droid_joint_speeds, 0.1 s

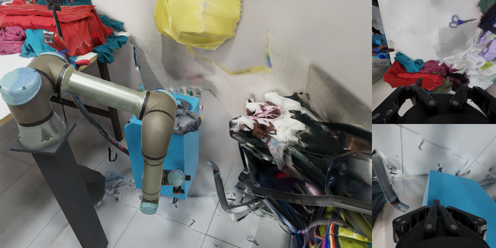R joints 3 20 77 -187 -51 -91, 330 -689 -576, 63 6 -77, -8 100 1, 0. L joints 72 -126 111 -103 -83 -14, 374 323 426, 48 -2 -88, 3 100 -1, 87. Camera -635 -864 652, 75 11 -65, 13 -99 -1

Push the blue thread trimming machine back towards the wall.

[0.03, -0.04, -0.02, 0.06, -0.02, -0.02, 1.00, 0.00, 0.00, 0.00, 0.00, 0.00, 0.00, 0.00]
